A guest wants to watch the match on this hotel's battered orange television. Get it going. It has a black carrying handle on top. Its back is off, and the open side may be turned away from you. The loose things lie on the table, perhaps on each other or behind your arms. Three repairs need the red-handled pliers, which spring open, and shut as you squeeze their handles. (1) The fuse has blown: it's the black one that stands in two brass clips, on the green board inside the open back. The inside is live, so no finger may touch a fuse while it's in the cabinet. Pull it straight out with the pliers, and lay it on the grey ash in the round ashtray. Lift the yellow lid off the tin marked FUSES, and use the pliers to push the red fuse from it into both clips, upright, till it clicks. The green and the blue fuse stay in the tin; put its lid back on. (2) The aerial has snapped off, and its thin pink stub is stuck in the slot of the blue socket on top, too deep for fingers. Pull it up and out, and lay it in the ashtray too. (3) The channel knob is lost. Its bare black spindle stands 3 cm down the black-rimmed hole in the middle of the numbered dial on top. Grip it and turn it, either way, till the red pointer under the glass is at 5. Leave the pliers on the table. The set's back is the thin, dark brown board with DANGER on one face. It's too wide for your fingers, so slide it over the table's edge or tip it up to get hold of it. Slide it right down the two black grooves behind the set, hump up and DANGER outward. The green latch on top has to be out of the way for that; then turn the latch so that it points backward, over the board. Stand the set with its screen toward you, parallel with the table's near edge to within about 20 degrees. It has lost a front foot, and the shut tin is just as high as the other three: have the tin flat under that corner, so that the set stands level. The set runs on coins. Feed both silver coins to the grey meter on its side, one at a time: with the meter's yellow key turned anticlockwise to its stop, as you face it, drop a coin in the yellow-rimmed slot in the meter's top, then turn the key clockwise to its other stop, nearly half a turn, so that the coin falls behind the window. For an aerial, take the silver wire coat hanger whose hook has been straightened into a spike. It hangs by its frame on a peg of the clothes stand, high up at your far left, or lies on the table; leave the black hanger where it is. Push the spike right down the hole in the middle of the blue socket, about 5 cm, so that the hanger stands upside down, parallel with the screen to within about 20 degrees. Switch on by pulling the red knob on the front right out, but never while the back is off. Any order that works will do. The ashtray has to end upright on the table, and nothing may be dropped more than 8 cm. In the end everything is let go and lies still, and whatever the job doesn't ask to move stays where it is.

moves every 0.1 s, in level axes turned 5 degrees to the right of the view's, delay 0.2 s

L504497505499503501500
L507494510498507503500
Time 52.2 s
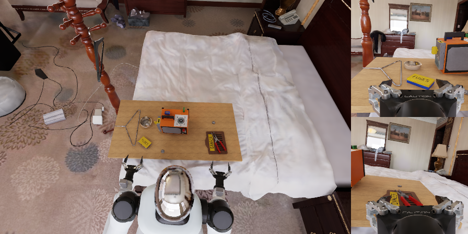C542 R583626314511510599598485490101e562600152 L436632313503514599600493498101e433596152

L515483524498515507489e452506522
L522478533496521509489e435510537
L527471540496525512482
L528469543496526513488
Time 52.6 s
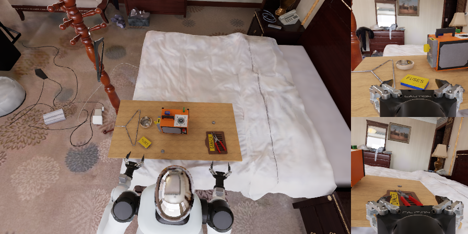C542 R583626314511510599598485490101e562600152 L442628321521522595598500478092e418598162

L527468545496527513484
L526470545496527513489
L524472546496527513484
L524475545495527513489
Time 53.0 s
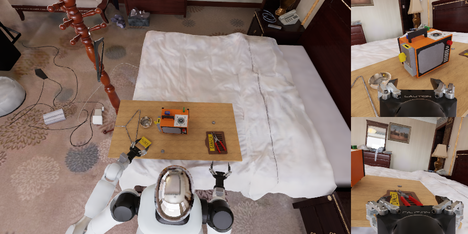C542 R583626314511510599598485490101e562600152 L455616338552535578580513441073e390597193

L521477545494526514484e474462607
L522477546493527515489e504494611
L527472552493530515491e525503627
L533464559492534516495e540488643
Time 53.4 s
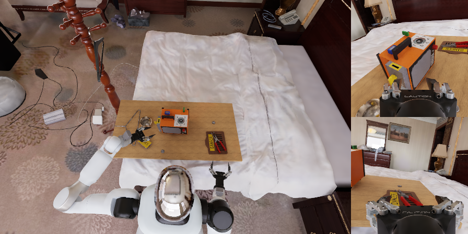C542 R583626314511510599598485490101e562600152 L465609352568549554553518417054e377586233

L535462559492534517500e550465644
L533461558492533517500e559444634
L523469545494524513500e549443595
L511481531497511508500e532455552
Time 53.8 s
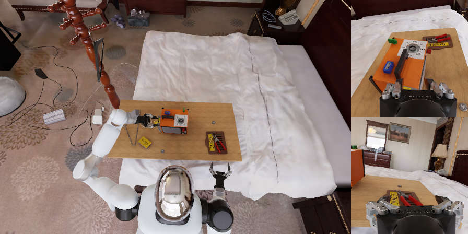C542 R583626314511510599598485490101e562600152 L477599369574564519511516402049e388583268

L499498514498503504500
L499502504
hold
hold
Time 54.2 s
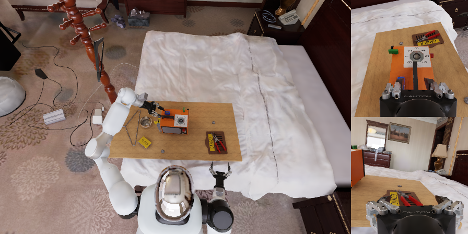C542 R583626314511510599598485490101e562600152 L480594376571570510500514401049e398570288

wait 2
L502502499500500500490
L504504500500500500490
L510511500500500500493
L515516500e498495499
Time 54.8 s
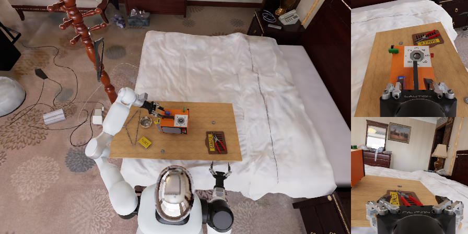C542 R583626314511510599598485490101e562600152 L480594377571570510500514401041e398570288

L516518499e497493499
L510516499
L509513499500500500500
L510511499
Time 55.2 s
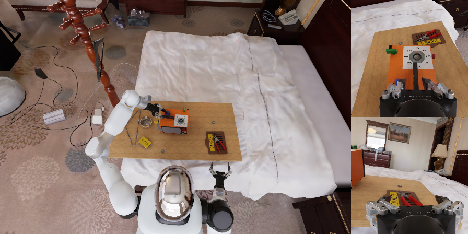C542 R583626314511510599598485490101e562600152 L486601377571570510500514401040e399569288

L508510499e499495501
L506507500e498492500
L501508500
L502507500
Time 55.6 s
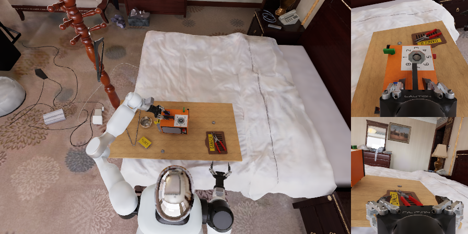C542 R583626314511510599598485490101e562600152 L489604377571570509500514401040e399569289

L503507500
L503507500
L502504500499500499460e499495500
L501502500499500499460e499494500
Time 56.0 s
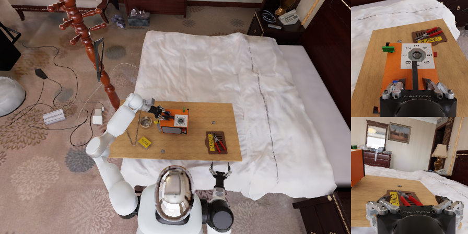C542 R583626314511510599598485490101e562600152 L490607377571570510500514401040e399569289

L497501501500500501473
L498501501500500501489
L498501500500499500488
L498501500500499500488
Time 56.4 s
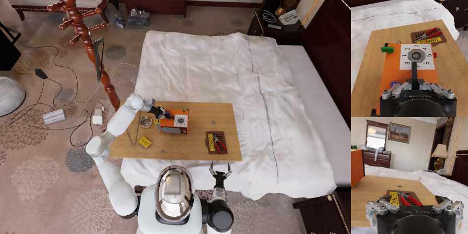C542 R583626314511510599598485490101e562600152 L491607377572569509499513401012e399568289

L498501500
L498500501
L498500501
hold
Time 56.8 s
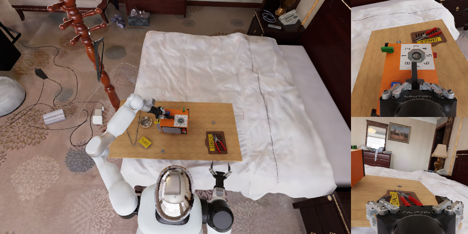C542 R583626314511510599598485490101e562600152 L491607377571569509500513401012e398567289

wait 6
L499490500
L499479500
L502469500501499500490
L507462501502499498490
L514465500503491498490
L518472498503483498490e484494486
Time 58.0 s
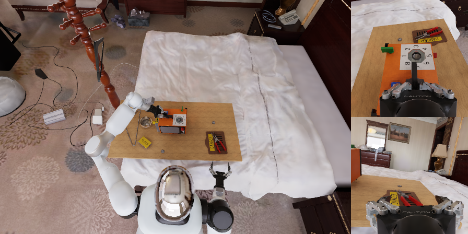C542 R583626314511510599598485490101e562600152 L488602377569572510504510401012e397565288

L520481495504482498490e484498485
L522487491503483498490
L521490493503482499490
L517490494503482501490e494428490
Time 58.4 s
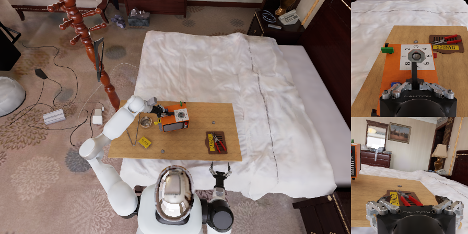C542 R583626314511510599598485490101e562600152 L492598378564571529531511406012e393561284

L513493497502481502490
L514494498502481501490
L519491499503481500490
L519490498503481500490e517482513
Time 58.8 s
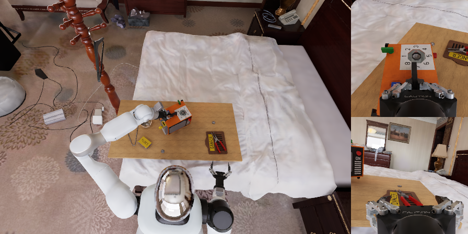C542 R583626314511510599598485490101e562600152 L496599378549571550563511423012e391540281

L518490500503481500490e522481517
L519487504504481500490
L518486505504480499490
L517487505503480499490
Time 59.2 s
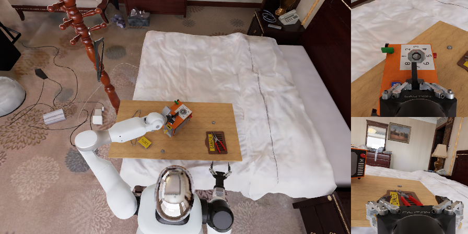C542 R583626314511510599598485490101e562600152 L500600377530572562583512446012e399534287

L518486506503480499490e540483523
L516487507504479499490e544485523
L512487509504478500490
L510489509503478500490
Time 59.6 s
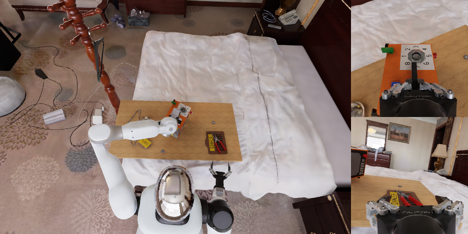C542 R583626314511510599598485490101e562600152 L505600378509572569596513475012e414530297

L513489508503479499490
L513489508503479499490
L509496508503483499490e541493509
L507503507503488499490e532494506
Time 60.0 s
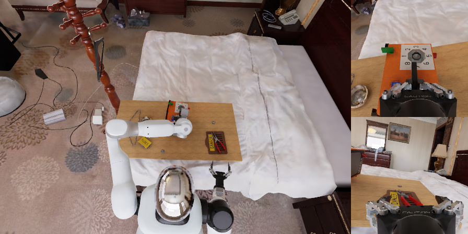C542 R583626314511510599598485490101e562600152 L507600379485572568599514507012e431528304

L502503506502494501490
L500501505502497501490
L501502503
L502503503
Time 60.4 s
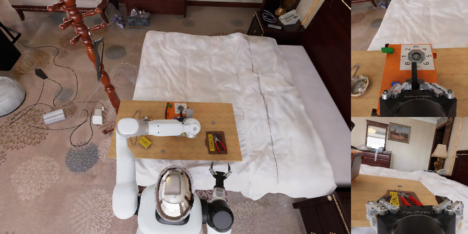C542 R583626314511510599598485490101e562600152 L508604380478572566598513517012e441528307

L502498504
L501497502
L501496502
L501496502
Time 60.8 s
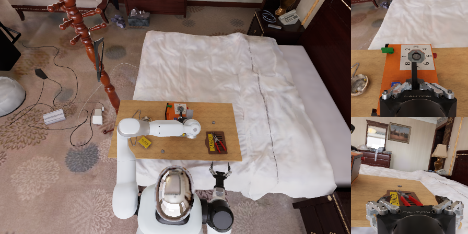C542 R583626314511510599598485490101e562600152 L509605381478571567597513518012e442529307

L501496502
L501496502
L501496502
L501497502
L501497502
L501496501
L501496501
L501497501
L501496501
L501496501501501500532
L501496501501501500532
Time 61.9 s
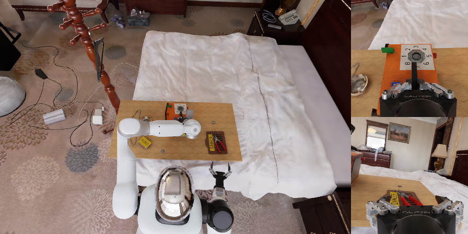C542 R583626314511510599598485490101e562600152 L509606381478571567597513518012e442529307

L501501498499500499526
L501506496498500500508
L501506496
L501507495
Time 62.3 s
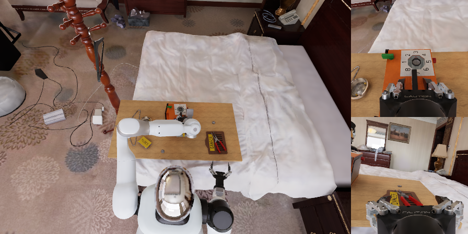C542 R583626314511510599598485490101e562600152 L508603382478569569597513518043e441528307

L501507495
L501507495
L501507495
L501507495
L501507495
L501505496
L501503497
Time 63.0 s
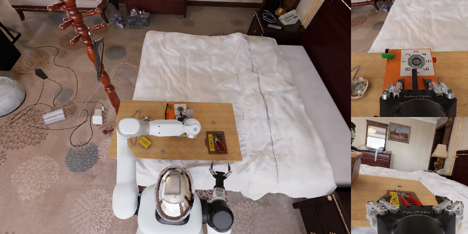C542 R583626314511510599598485490101e562600152 L509603382478570568597513518043e442529307

L500502498
hold
hold
hold
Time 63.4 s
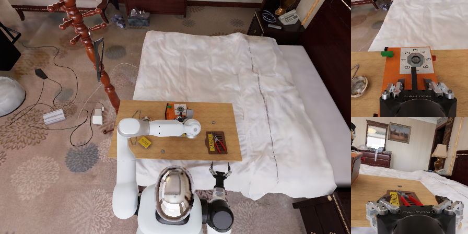C542 R583626314511510599598485490101e562600152 L509604381478570568597513518043e441528307

L500495498
L501489496
L497473497502503500494
L492462497504506500494
L471470511503516501472
L454483525500525503475
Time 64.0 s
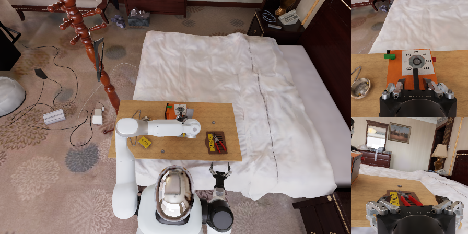C542 R583626314511510599598485490101e562600152 L507596380480569570598514515038e434526303

L443498529495523503470
L453505527492522501482
L467506522494515500493
L475504518497507499500
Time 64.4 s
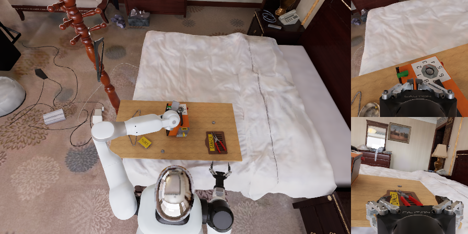C542 R583626314511510599598485490101e562600152 L491593390505573568595517475000e413524294

L492503508498504499500e498491495
L493500504e502488497
L498497502
hold
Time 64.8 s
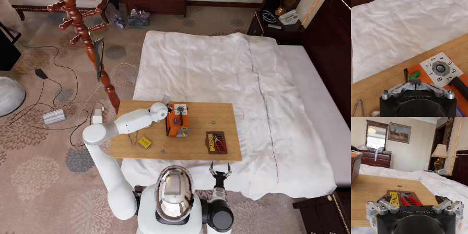C542 R583626314511510599598485490101e562600152 L485595394510575565594515468000e406525290

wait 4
L501511504
L501522508501500501500
L499524507
L499516505e509493503
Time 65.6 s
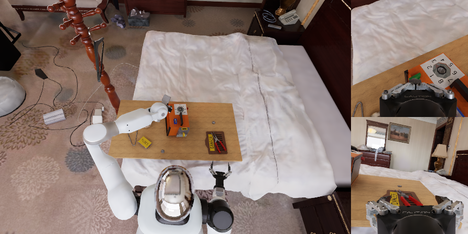C542 R583626314511510599598485490101e562600152 L485598396510574566594516468000e408524291

L497505509e510486501
L493499512
L495498514
L497498515
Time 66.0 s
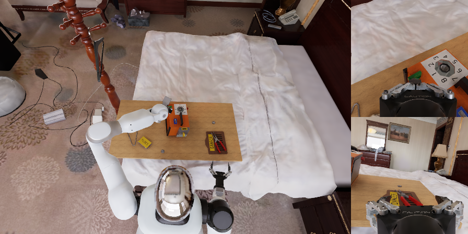C542 R583626314511510599598485490101e562600152 L485602399510575566593515468000e411523292

L504500512e515489504
L507501510e518486505
L505499506
L500500502
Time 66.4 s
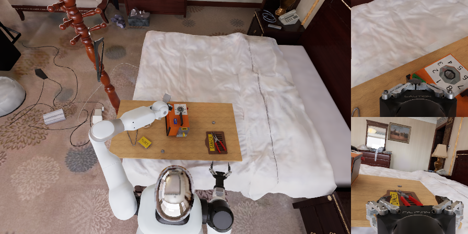C542 R583626314511510599598485490101e562600152 L486602404510574566593516468000e414521294

hold
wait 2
R500501507498498500500 L499485500
R500502515496496499500 L498471499
R501501533493490498486e564521525 L500467502
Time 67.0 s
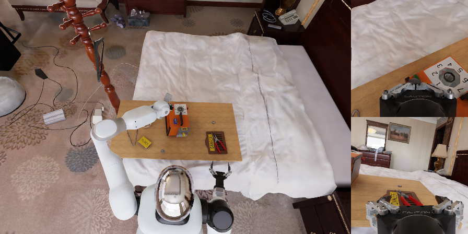C542 R583627315510512599599485492101e567602154 L486601404509575565593516468000e416518294

R502503547490486498486e586529543 L501475502
R502502558488483496477 L501488501e510482495
R503504562487482496484 L501495501e512481495
R506502565488482496477 L498499501
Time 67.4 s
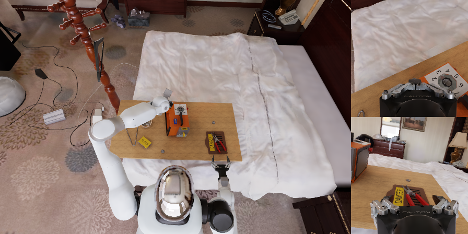C542 R582631332492528596598484513084e591610171 L487591404511574566594515468000e417514292

R508504566487482496484 L498501500
R508506566486482496478e570480600
R509507565485483496485e561464601 Le510487496
R510509564485483496484 Le512484495
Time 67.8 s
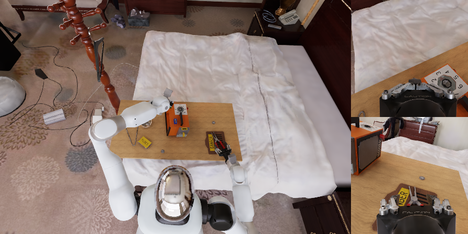C542 R582633358467547582589486544058e618613208 L486591404510574566593516468000e420509290

R510509565485483496491 L498499501
R511509562486485496495
R511506559487487497500
R508504542491491499500e485474567 Le509490497
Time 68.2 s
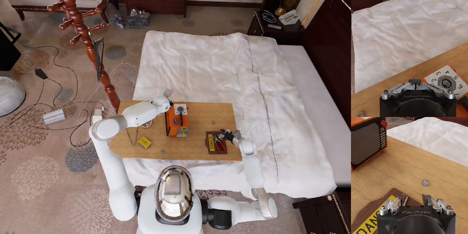C542 R583638382451565558573494568043e630599246 L486591404510574566593516468000e423506289

R507501528494495499500 Le511488496
R506503512497498499500 L498499501
R501500505
R501502500
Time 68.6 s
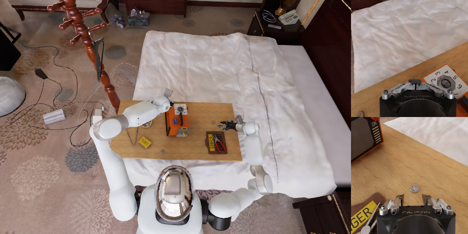C542 R585639394447571546566500576043e626592268 L486591404510574566593516468000e425503289

hold
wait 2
R498503503
R496505505
R490510510
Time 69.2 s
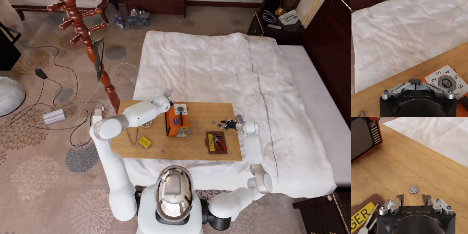C542 R585639395447571547566500575043e625592270 L486591404510574566593516468000e425503289

R488512513
R489510510
R493508508
R495509507
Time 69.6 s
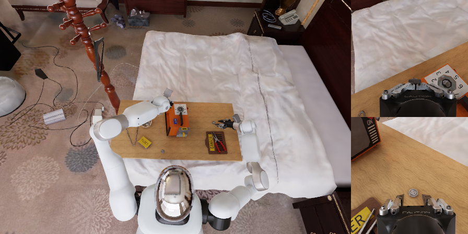C542 R581644399447571546566500575043e621593273 L486591404510574566593516468000e425503289

R494509506
R496507505
R498503503
R499504502
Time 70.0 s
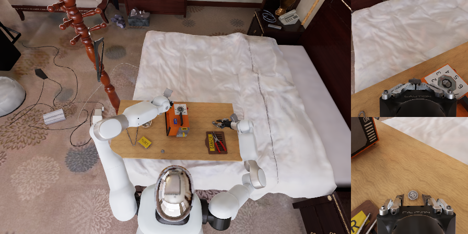C542 R579647401447571546566500575043e619594275 L486591404510574566593516468000e425503289

R498506502
R497507502
R498508502e500497502
R499506501e501496502
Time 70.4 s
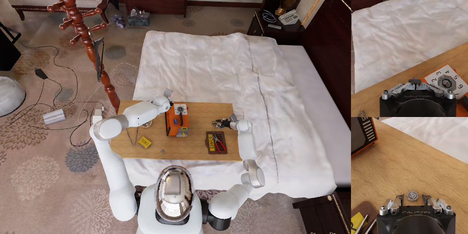C542 R578649402447571547566500575043e618594276 L486591404510574566593516468000e425503289

R501502500499501499460
R502501500499501500460
R500502499500500500469
R500502499500500500476
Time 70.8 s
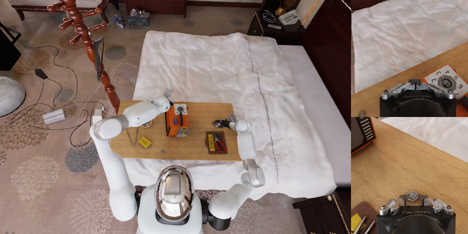C542 R578650402447571547566500575025e618594277 L486591404510574566593516468000e425503289

R500502499499500500476
R500502499499500500476
hold
hold
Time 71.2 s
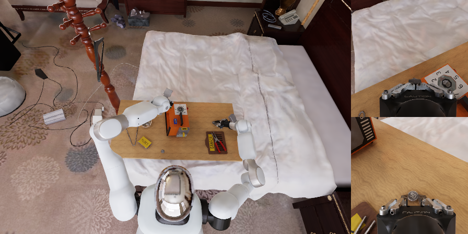C542 R577650402447571547566501575025e618594277 L486591404510574566593516468000e425503289

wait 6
R500496499
R500490499
R496478496503496496490
R492467496506492493490
R482467491510486488490
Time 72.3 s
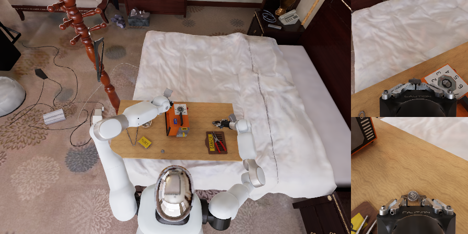C542 R578648401448572546565499576025e620592276 L486591404510574566593516468000e425503289

R476474486513482484490
R471477483514480482490
R472476483514480482490
R472475483513480482490
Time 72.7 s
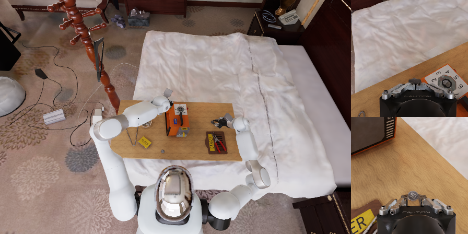C542 R570639396455577546544474586025e624588274 L486591404510574566593516468000e425503289

R472476483513480482490
R471476482513479482490
R472477481513479482490
R472477482513480482490
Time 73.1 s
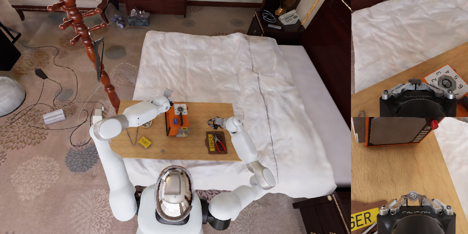C542 R561631389463580548508451587025e628583272 L486591404510574566593516468000e425503289

R472478481513480482490
R471478481513479483490
R472478481512480483490
R473478481512480482490
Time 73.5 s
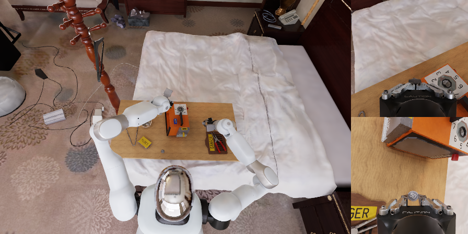C542 R551624382471579553469439573025e629578273 L486591404510574566593516468000e425503289

R472477480513479482490
R471478480513480482490
R471479480513480482490e496494508
R471479480512479482490
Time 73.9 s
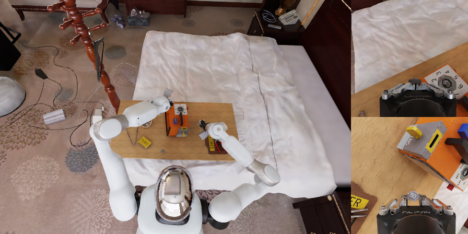C542 R541616376477576560435442549025e629573275 L486591404510574566593516468000e425503289

R472480480512480482490
R472479481513480482490
R471480479512480482490
R473480480512480482490
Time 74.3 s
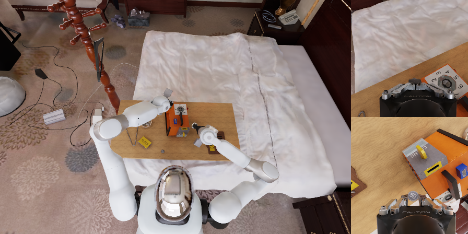C542 R531609369479571568411458517025e627570279 L486591404510574566593516468000e425503289

R472479480512480482490
R477491484510484486490
R480501488508488490490
R490509492503494495490e498495503
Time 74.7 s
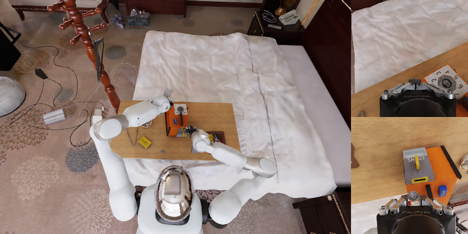C542 R521602362478564574403482487025e624567283 L486591404510574566593516468000e425503289

R494510495e500495501
R499503499
hold
R500497500
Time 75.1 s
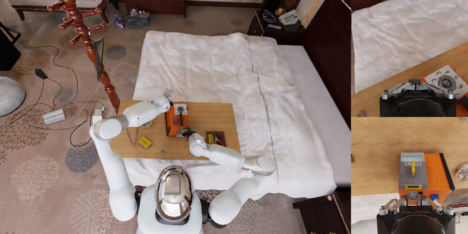C542 R518607360477563574403487481025e623566285 L486591404510574566593516468000e425503289

R500497500
R500497500
R500497500
R500497500
R499498499
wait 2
